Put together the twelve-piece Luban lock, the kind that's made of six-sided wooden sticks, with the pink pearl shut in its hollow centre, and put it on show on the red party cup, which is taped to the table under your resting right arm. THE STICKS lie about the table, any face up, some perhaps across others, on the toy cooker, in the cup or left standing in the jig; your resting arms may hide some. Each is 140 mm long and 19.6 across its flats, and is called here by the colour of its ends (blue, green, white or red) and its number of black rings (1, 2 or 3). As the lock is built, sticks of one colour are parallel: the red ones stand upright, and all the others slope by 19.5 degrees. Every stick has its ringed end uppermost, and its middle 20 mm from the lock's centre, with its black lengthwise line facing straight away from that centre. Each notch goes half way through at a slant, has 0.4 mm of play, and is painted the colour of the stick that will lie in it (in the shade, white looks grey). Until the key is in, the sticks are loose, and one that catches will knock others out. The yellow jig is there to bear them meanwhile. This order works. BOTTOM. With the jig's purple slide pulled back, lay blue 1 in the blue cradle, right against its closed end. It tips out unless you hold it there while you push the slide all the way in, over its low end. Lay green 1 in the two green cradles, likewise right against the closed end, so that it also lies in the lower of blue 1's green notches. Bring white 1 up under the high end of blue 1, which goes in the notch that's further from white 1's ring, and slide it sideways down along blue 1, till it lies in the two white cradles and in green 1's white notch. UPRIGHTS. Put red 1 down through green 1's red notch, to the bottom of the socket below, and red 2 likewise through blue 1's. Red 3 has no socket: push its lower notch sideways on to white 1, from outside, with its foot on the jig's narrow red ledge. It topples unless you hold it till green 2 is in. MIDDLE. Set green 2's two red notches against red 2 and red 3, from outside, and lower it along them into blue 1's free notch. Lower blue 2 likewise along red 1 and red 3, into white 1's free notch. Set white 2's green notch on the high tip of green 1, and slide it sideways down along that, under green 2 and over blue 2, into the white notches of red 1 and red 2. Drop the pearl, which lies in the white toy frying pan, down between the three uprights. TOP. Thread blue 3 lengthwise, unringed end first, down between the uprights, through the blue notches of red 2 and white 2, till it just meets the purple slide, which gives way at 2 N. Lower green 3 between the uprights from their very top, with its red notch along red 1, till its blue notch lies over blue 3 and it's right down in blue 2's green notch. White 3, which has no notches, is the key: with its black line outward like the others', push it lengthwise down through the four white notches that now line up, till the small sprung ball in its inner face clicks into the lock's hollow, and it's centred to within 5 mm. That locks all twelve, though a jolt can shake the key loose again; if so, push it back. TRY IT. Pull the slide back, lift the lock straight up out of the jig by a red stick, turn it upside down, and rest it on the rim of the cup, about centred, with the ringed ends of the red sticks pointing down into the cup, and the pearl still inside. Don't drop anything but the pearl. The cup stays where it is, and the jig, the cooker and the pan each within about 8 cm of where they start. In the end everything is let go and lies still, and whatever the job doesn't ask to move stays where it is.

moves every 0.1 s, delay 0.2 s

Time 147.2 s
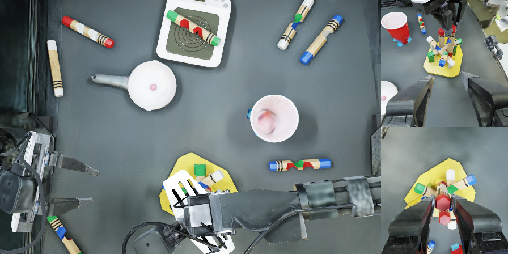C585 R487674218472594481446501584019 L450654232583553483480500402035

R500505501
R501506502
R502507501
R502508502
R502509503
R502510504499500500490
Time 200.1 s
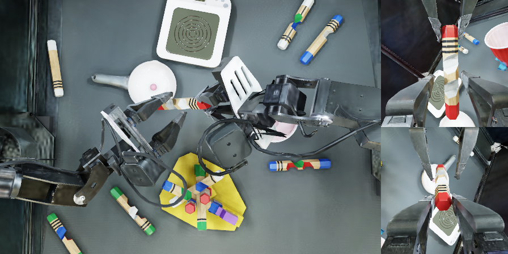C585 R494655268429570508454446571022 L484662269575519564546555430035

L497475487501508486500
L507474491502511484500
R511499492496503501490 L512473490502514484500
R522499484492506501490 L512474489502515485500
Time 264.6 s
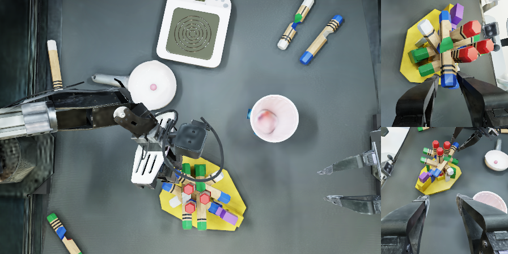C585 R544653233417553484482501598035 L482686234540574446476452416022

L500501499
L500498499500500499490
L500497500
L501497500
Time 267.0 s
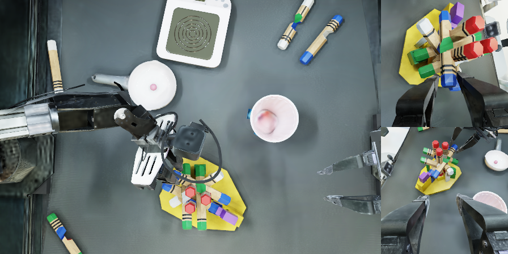C585 R544653233417553484482501598035 L483688233541573446475452416022

L498509502
L498509501
L497510501
L498509501
L498508502
L499508502
L499507502
L499504501500500501490
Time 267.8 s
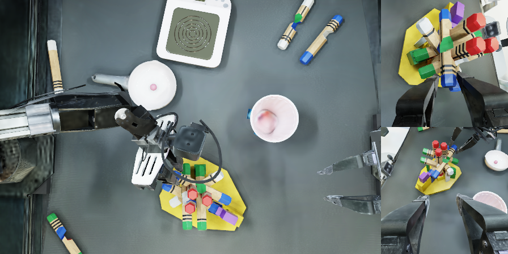C585 R544653233417553484482501598035 L483689233541573446474452416022

L500502501
L501499501500500500490
L501497500
L501495499500500499490
L501492500500500500490
L500491500501500502490
L501488500501500502490
L502486500501501502490
L502491500
L501497500
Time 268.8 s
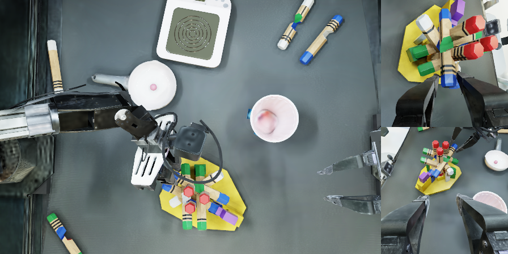C585 R544653233417553484482501598035 L482688233538575446476452416022

hold
L501498499
L501498499
hold
L501498499
L501497500
L501497500
hold
L501498500
L501498500
L501498500
L501498500
hold
L501498500
L501498500
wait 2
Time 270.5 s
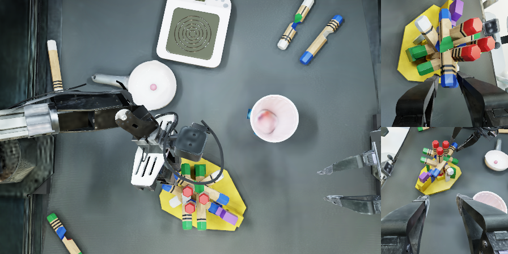C585 R544653233417553484482501598035 L482687233538575446476452416022

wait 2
L500503500500500501490
L499506500
L499509502
L498509501
L498511502
L497513502500499503490
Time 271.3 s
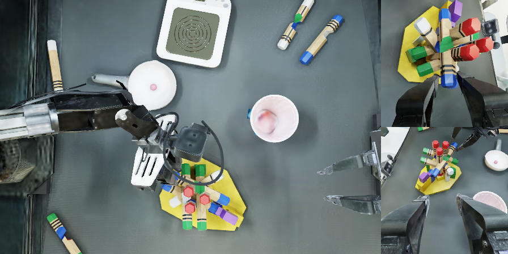C585 R544653233417553484482501598035 L482687233538575446475452416022

L497515502499499504490
L497515502499499504490
L497515503499500503490
L497514503
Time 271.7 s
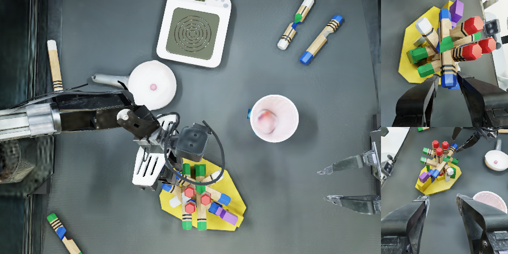C585 R544653233417553484482501598035 L482688233538575446475452416022

L497514503500499503490
L497514503500499503490
L497511503
L497507501
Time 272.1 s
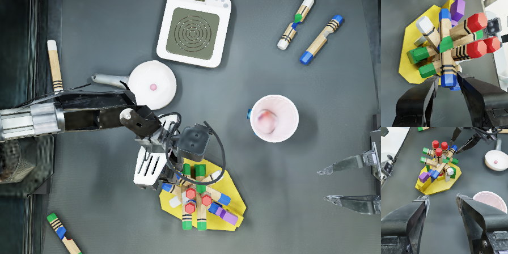C585 R544653233417553484482501598035 L483689233537575445474452416022

L498506501499499502490
L498506501
L498506501
L498506501
L497507502
L498506501
L497506500
L498505501
L498502500
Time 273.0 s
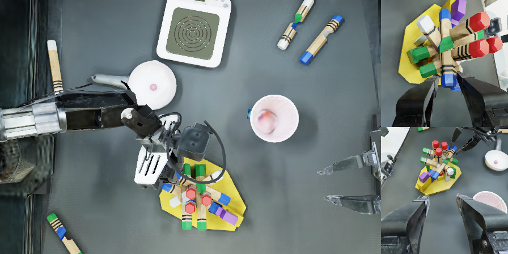C585 R544653233417553484482501598035 L482690233537575445475451417022

hold
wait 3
L500500500500500500517
L500500501501500500517
L500499500501500500513
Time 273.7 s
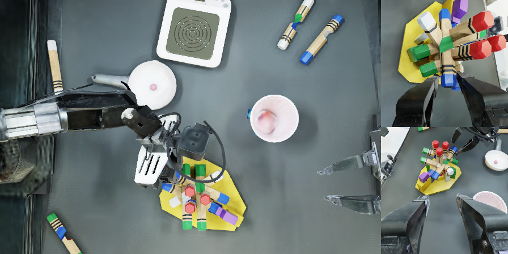C585 R544653233417553484482501598035 L482691233536575445476451416022

hold
hold
hold
hold
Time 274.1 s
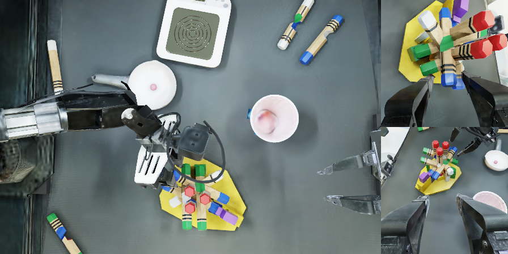C585 R544653233417553484482501598035 L482691233536576445476451416037

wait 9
R500501498 L502494500500500499500
R499501497499499498500 L504489501500499498500
R498501504498506498500 L498484506
R497500512498513498500 L493480511
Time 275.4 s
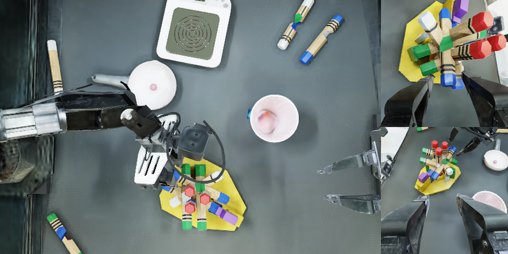C585 R544653234417553485483501598035 L482691233537576446476451416037

R498502517499516497500 L488478512501500498500
R498504520500517495500 L485477513503499497500
R498507524500519495500 L478477506506497493500
R497506524500520495500 L472478500508496489500
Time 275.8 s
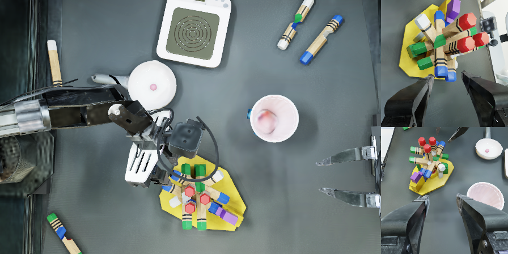C585 R543655238418557496500507600035 L479683235538575446474453416037

R497506524500520496500 L471479497509495487500
R497506525500520497500 L471480495509495487500
R497506527500521499500 L472481495509495487500
R497505527500522500500 L472482496509495487500
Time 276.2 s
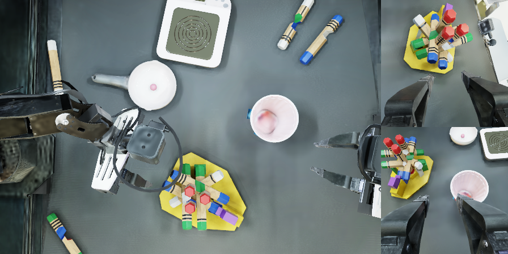C585 R542659247424563515527509596035 L470673236552573456473465410037

R497505528501522500500 L474483497509494487500
R497505528502522501500 L475484496509495487500
R498507528501522501500 L477484497509495487500
R498507527501522501500 L478484498509496488500
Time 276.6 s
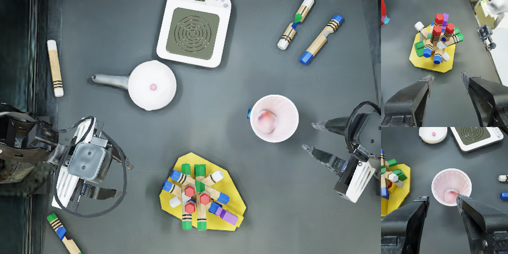C585 R541663256432565534553511584035 L460663234568566468474480405037

R499509528501522500500 L482486499509496489500
R499511529501522499500 L486488499508497490500
R499511529500522499500 L491493499508498493500
R499511529499523498500 L495497501507499495500
